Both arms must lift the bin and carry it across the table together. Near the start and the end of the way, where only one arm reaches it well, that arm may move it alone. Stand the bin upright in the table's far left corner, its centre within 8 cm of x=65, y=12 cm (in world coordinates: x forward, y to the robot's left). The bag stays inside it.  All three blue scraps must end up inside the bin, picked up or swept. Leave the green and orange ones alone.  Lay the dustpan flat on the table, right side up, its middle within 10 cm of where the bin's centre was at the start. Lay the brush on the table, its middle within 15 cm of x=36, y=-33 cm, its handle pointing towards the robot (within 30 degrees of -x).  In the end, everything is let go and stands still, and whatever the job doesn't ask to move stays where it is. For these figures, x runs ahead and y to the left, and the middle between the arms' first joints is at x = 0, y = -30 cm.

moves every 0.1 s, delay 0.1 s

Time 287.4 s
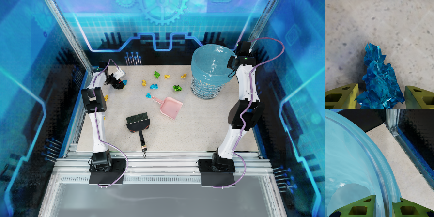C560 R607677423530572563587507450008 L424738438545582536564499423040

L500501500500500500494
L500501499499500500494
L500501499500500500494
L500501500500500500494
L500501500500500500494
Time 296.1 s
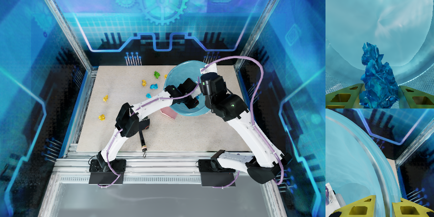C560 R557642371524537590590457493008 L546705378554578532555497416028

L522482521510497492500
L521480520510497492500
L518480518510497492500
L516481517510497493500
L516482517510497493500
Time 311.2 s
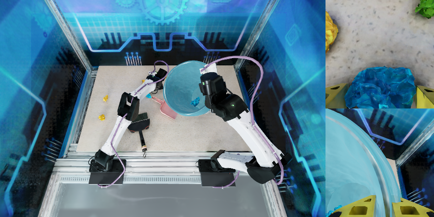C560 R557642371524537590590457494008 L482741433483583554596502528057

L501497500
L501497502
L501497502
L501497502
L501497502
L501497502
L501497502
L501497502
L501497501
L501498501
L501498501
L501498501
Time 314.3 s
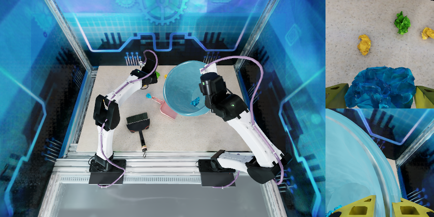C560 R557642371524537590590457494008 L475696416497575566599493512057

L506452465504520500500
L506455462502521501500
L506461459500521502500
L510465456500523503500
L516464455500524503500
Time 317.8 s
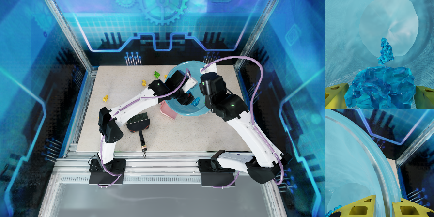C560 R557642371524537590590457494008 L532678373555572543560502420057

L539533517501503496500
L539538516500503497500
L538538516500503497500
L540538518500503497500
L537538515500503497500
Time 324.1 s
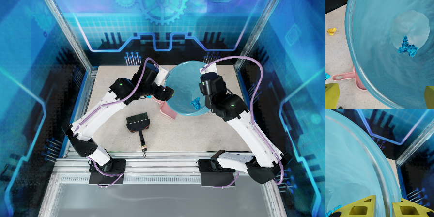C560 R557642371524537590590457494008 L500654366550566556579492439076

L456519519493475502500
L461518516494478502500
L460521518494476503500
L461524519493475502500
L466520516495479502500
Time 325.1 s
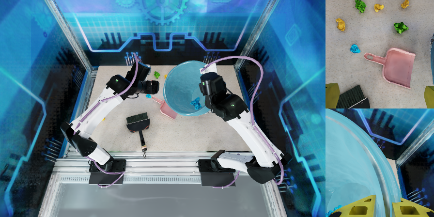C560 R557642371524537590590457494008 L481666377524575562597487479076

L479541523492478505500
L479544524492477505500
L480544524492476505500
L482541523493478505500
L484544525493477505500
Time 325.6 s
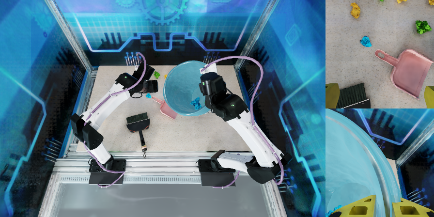C560 R557642371524537590590457494008 L478677383511581558599487498076

L486541526494477505500
L487537527495477504500
L488537528496476504500
L487539526495476505500
L487539525495477505500
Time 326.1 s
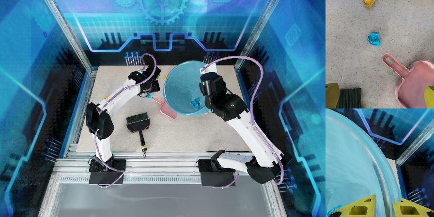C560 R557642371524537590590457494008 L478694393497587550597491522076

L486542525494477506500
L484541522494477506500
L484538519494478507500
L483531514495481507500
L482527510495484507500
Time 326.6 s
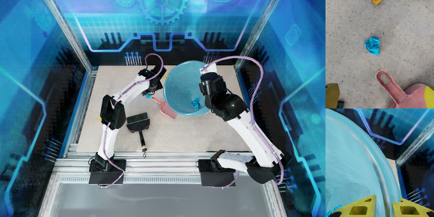C560 R557642371524537590590457494008 L480708403488590543590492542076

L480524507495486508500
L480522507496487508500
L480522505496488508500
L480521503496489508500
L480520503496490508500
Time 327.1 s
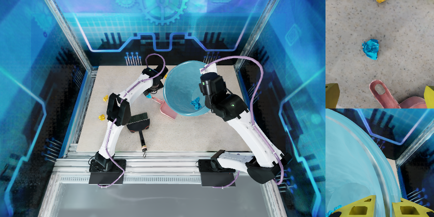C560 R557642371524537590590457494008 L481713406484591539585493551076

L481519504496491508500
L480519504496491509500
L480518503496492509500
L479517500496493509500
L479514498496493509500
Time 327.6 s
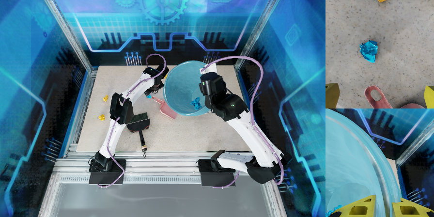C560 R557642371524537590590457494008 L481716408482591537583494555076

L479513498496494509500
L480512499497494508500
L480513499497495509500
L482512499497495508500
L487508499498497505500
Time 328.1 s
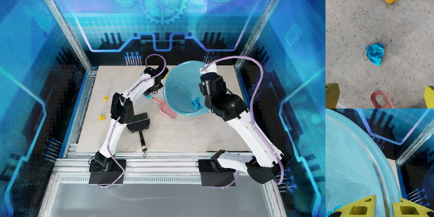C560 R557642371524537590590457494008 L478718408478591534581498558076

L494502499499499503500
L499498499
L501498499
L502498500
L502498500
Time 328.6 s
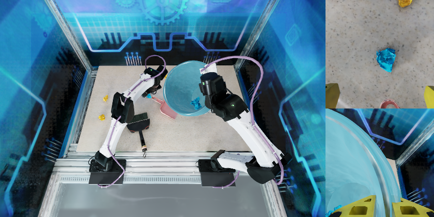C560 R557642371524537590590457494008 L475720408473591532580503560076

L502498500
L502498500
L502498500
L502498500
L502498500
L502498500
L500512505501500499495
L498526510501500499495
L498528510500500499494
L496533512500500499494
L495535513500500499494
L494540512499501500494
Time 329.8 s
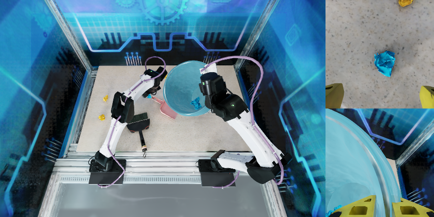C560 R557642371524537590590457494008 L475724409473591533580502561067

L495540510499501500494
L496534508
L497528507
L497525507
L497525506
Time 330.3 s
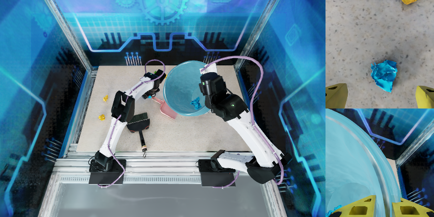C560 R557642371524537590590457494008 L474732411473591533580502560061

L496526505
L495527503
L495527503
L495525502
L496522502
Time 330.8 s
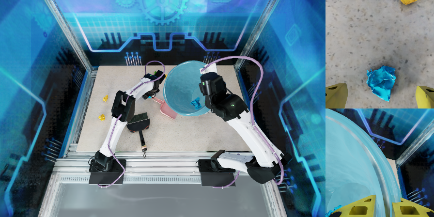C560 R557642371524537590590457494008 L473735413473590534580501560061

L496519501
L496518500
L496518500
L496518500
L496515499
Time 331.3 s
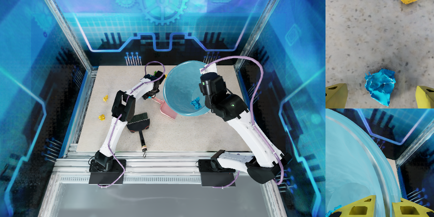C560 R557642371524537590590457494008 L473737413473590534580501560061

L498510499
L501503500
L503500501
L503499500
L502499500
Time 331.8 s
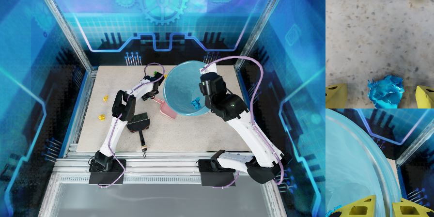C560 R557642371524537590590457494008 L472741413473591532580503560061

hold
hold
hold
L501499500500500500495
L501499500500500500495
L501499500500500500494
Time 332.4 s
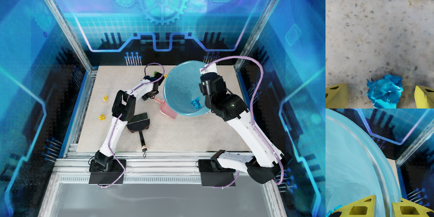C560 R557642371524537590590457494008 L472741413473591532580502560058

L501498501500500500494
L501498501501500500494
L502498501501500500494
L501498501501500500494
L501498501500500500494
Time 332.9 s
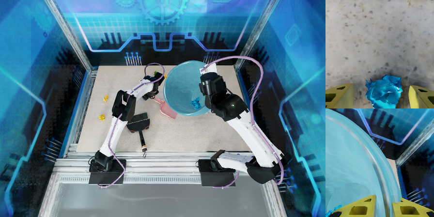C560 R557642371524537590590457494008 L472741413473591532580502560047

L501498501500500500494
L501498500500500500494
L499500498499500500494
L499502497499500500494
L499501497499500500494
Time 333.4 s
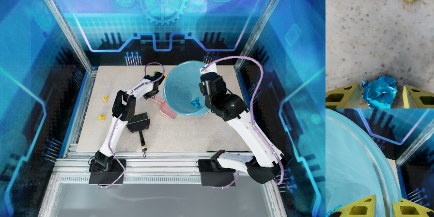C560 R557642371524537590590457494008 L473740414474591533580501560036

L499501497499500500494
L499502497499500500494
L499502497499500501494
L499502497499500501494
L499501498499500501507
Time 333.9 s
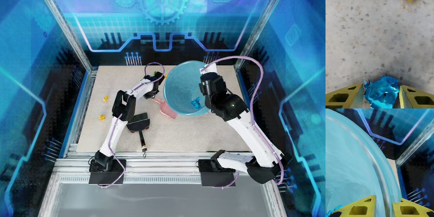C560 R557642371524537590590457494008 L473740414474591533580501560031

L498501498
L498501498
L499501498
L499501498
L498501498
L498501498
L499501498
L499501499
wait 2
L499485498503500498500
L498470496506500497500
L498447492510503495500
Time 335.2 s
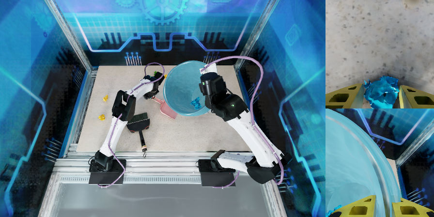C560 R557642371524537590590457494008 L472740413474591532580502560030

L502425493514506493500
L507427505517505491500
L513418506519511490500
L515420499519517492500
L515421488517523494500
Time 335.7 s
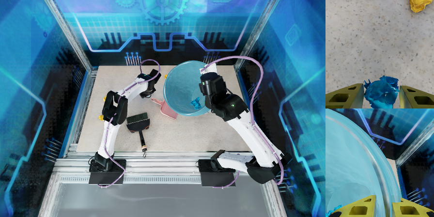C560 R557642371524537590590457494008 L468724406477589538583498556030

L519414487518527494500
L520429498516521493500
L520431497516521493500
L518433492515523494500
L520426484515527494500
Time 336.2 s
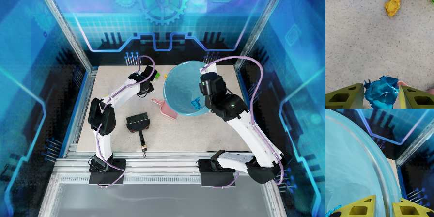C560 R557642371524537590590457494008 L469704399488586550593492536030

L523416481517529493500
L521431488515522494500
L522439485514522495500
L524442482513524496500
L529436476514527495500
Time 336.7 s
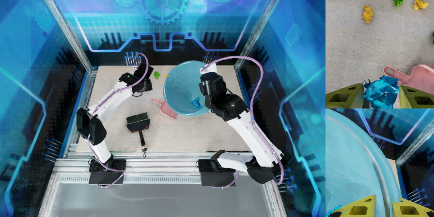C560 R557642371524537590590457494008 L474686392505581559599489506030

L532426473516529494500
L526435481515522493500
L529436482515522492500
L532439480515524493500
L541436474516527492500
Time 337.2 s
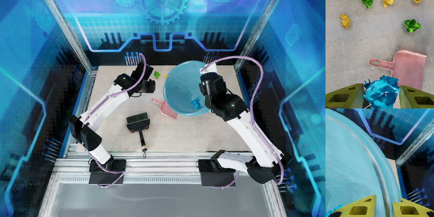C560 R557642371524537590590457494008 L481674383520577560597491479030

L546432470518529491500
L534439478516522490500
L532443480516520490500
L533445481515520490500
L534446481515519490500
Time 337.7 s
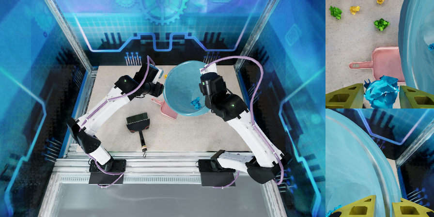C560 R557642371524537590590457494008 L493666374536574557588494453030

L539443478515521489500
L541445478515522489500
L537450481513520490500
L542459483512521491500
L547468485511521493500
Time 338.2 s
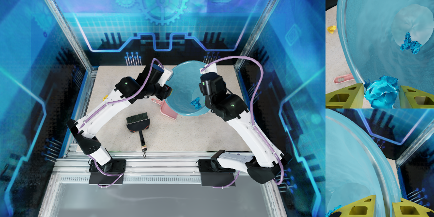C560 R557642371524537590590457494008 L505656366550568554575497434030

L547474486510520493500
L546484493508517494500
L542491501507513493500
L542496508506510493500
L536488507507508491500
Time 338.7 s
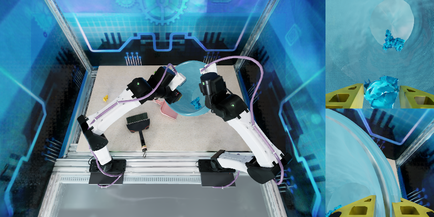C560 R557642371524537590590457494008 L517662363554571545563501422030

L537488510507507489500
L537488513507506488500
L540494517506505488500
L537493514506505489500
L537495515506504489500
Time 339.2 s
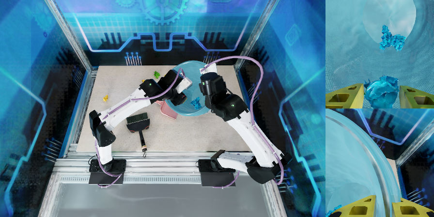C560 R557642371524537590590457494008 L524674367552575541560502420030

L539493516506504488500
L543497519506504488500
L539492516507504488500
L540491517507504487500
L542488518508504486500
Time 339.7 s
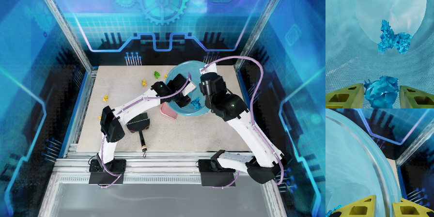C560 R557642371524537590590457494008 L530687371548579539560502420030

L546493521508504486500
L542489518508504486500
L542492518507504487500
L543489519508504486500
L546489521508504485500
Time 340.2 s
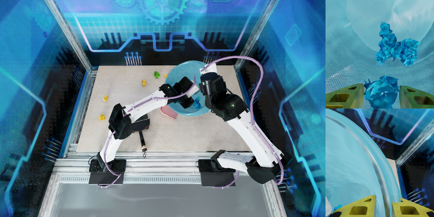C560 R557642371524537590590457494008 L537698376547579538560502420030

L542490518508504486500
L539487516507504487500
L536482514507504487500
L535477513508504486500
L532477511507504487500
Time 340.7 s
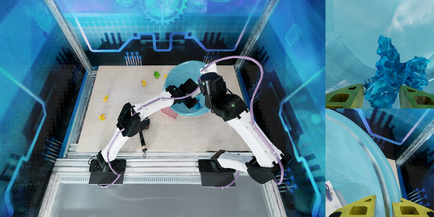C560 R557642371524537590590457494008 L544706381548579538560502420030

L530477510507504487500
L530477510507504487500
L528479509507504488500
L529481509507504488500
L529484509506504488500
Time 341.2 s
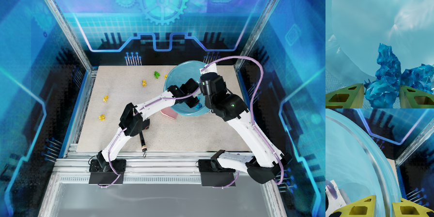C560 R557642371524537590590457493008 L546707382549578539560502420030

L527484508506503489500
L525483507505503490500
R499499501 L523483506505503490500
R499499501 L521484505505503490500
R498499501 L519485503505503491500
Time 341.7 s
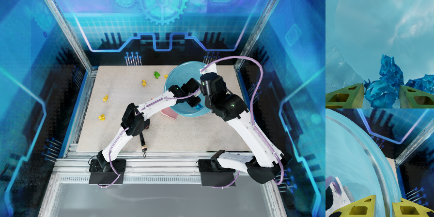C560 R557642371524537589590456494008 L549707384551577540560502420030

R498499501 L519485503505503491500
R499499501 L518486503504503492500
L515487502504503493500
R499499501 L512487502503502494500
R498499501 L509489502502502495500
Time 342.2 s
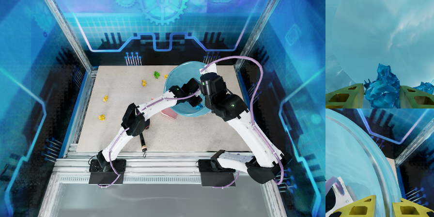C560 R557642371524537590590456494008 L551706384554574540559501419030

L505491502502501497500
L502493502
L500495502
L499496501
L499497501
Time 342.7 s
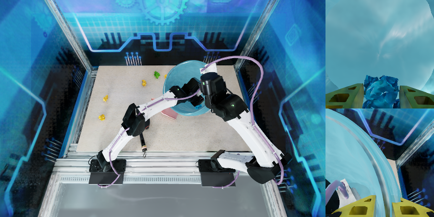C560 R557642371524537590590458493008 L554704385557571540557501418030

L498498501
L498498501
L498498501
L498498501
L498498501
L498498501
L498499501
L498498501
L498498501
L499498501
L499499500
L499499500500500500528
L499500500500500500528
L499499500500500500516
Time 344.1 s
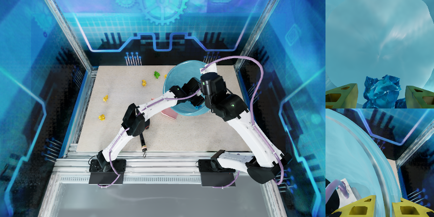C560 R557642371524537590590458493008 L554704385558571541557501418049

hold
hold
hold
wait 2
L491488494
L483476489
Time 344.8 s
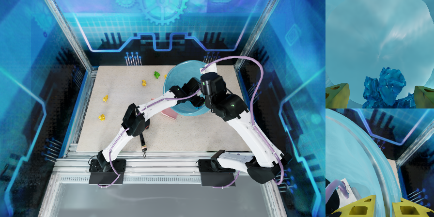C560 R557642371524537590590458493008 L554704385558571541557501418057

L472459480500500499500
L465440475502500497500
L461431472502500496500
L460433472502500497500
L459443472501498497500
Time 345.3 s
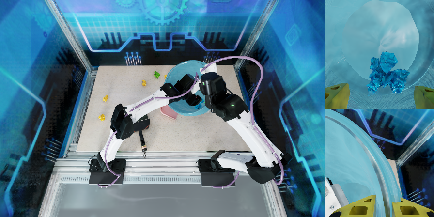C560 R557642371524537590590458493008 L544686377560568542557501418057

L458455470500497498500
L456461469499495497500
L456459470500493493500
L457459472501488489500
L458460475502485486500
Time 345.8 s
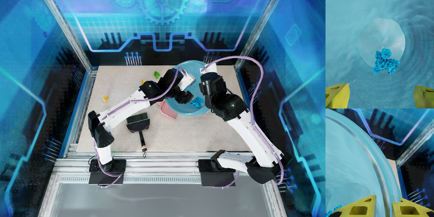C560 R557642371524537590590458494008 L528664367564561547560499420057

L466470484502482483500
L472480494502479481500
L478491503502477481500
L481497507501476480500
L483498510501475479500
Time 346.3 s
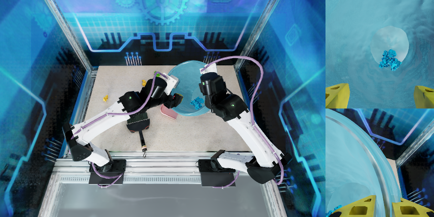C560 R557642371524537590590457494008 L514656359562550561573491433057

L483497511501475478500
L483495512502474477500
L482496512502474477500
L481497511502474477500
L480497511502474477500
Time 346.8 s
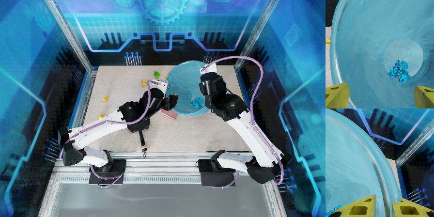C560 R557642371524537590590457494008 L508661361552541575585478452057

L484494508502480481500
L485494507502482483500
L486494506502484484500
L486497505502484485500
L487499504501486487500
